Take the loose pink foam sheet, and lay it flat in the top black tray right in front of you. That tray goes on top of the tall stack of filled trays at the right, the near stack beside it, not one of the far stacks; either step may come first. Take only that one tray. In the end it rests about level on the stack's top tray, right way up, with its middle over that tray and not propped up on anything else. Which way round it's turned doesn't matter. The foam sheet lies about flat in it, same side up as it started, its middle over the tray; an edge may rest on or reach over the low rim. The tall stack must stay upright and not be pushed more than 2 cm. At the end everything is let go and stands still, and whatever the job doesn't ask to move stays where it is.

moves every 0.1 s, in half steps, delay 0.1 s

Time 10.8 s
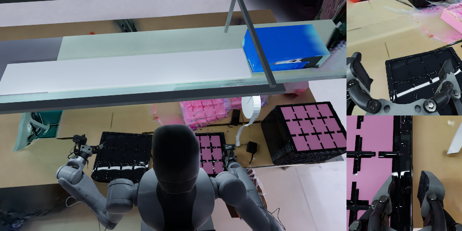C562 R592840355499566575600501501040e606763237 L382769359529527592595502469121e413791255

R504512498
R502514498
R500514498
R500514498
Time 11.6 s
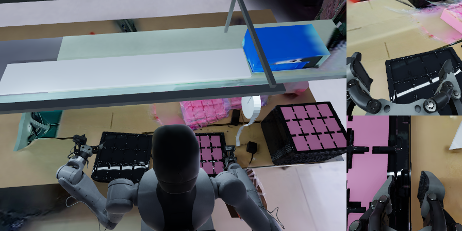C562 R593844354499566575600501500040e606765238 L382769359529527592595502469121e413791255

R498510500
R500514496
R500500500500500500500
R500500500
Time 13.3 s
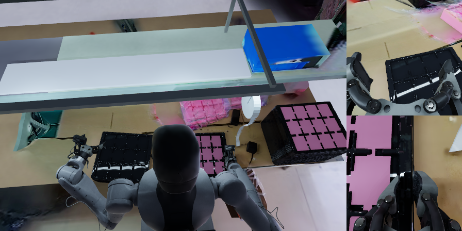C562 R593843355499566575600501500020e606765238 L382769359529527592595502469121e413791255

R526454515
R534454518
R526470513
R509488507
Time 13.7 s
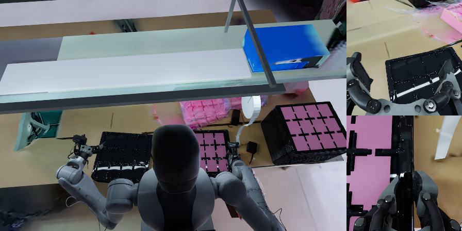C562 R599834358500565576600500500020e608762238 L382769359529527592595502469121e413791255

hold
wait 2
R506494501
R514488502
R539474506498502500490
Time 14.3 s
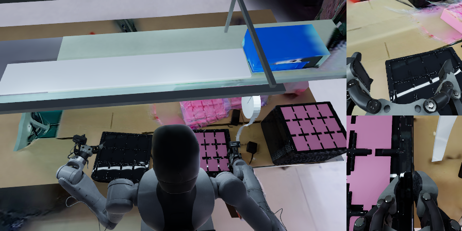C562 R599834358499565576600501501020e608761238 L382769359529527592595502469121e413791255

R555464506496504500490
R575442508500508498490
R583426507500510498490
R585412507502512498490
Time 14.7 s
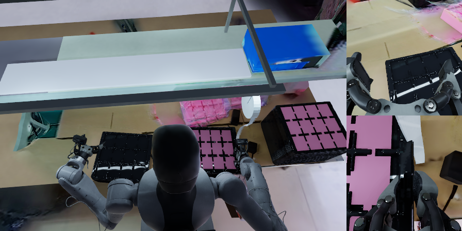C562 R610825359501567574600502497020e609759237 L382769359529527592595502469121e413791255

R583404505502512498490
R581400501502514498490
R578398499502516496490
R574398496502518496490
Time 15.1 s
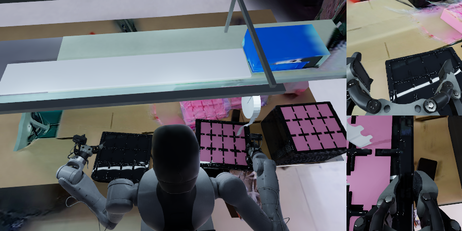C562 R628805359509567573599502487020e609756236 L382769359529527592595502469121e413791255

R574396496502520498490
R576396494504524498490
R580396493504528498490
R585404487502532498490e513522529
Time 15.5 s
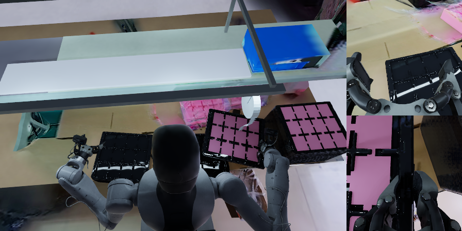C562 R642786357521568570595502470020e611756238 L382769359529527592595502469121e413791255

R589408486504534498490e516526536
R599424483506542497490
R606440476504546498490
R612464472502548500490e524504538
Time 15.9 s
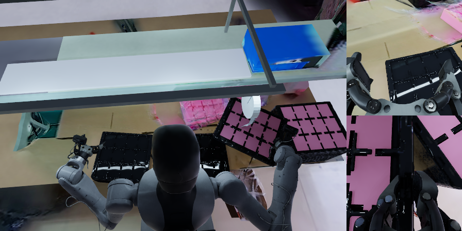C562 R659773352539567563585501447020e614758243 L382769359529527592595502469121e413791255

R616476471502550500490e525506542
R614492473502550500490
R612502474500548500490
R614510473500546500490
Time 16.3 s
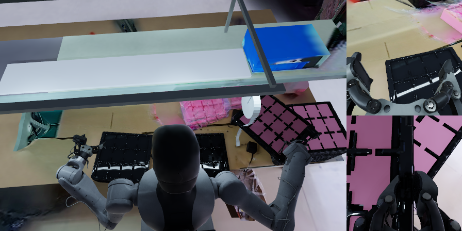C562 R682770345559567546560501420020e619757250 L382769359529527592595502469121e413791255

R616512473500546498490e526494553
R614516473498544498490e525498562
R610516480500542502490
R599512483502538500490
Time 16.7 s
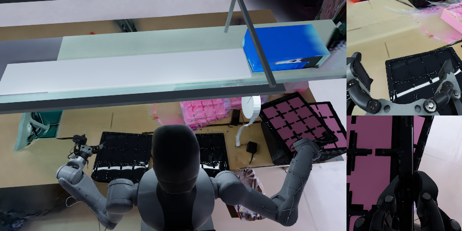C562 R708774338571567521528501404020e624755261 L382769359529527592595502469121e413791255

R589510482502532498490
R567512489500524500490e512496553
R555512490500520500490e509500549
R534508498502512500490
